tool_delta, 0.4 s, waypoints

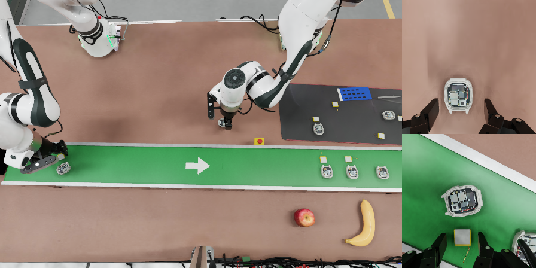R -603 959 249, 0 100 1, -90 1 -44, 49. L 103 1031 432, 1 100 0, -1 0 100, 67. Camera 1055, -1 94 33, 100 2 0

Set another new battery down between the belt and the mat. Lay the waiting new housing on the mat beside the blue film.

R501500503499501501501 L508495511500501499499
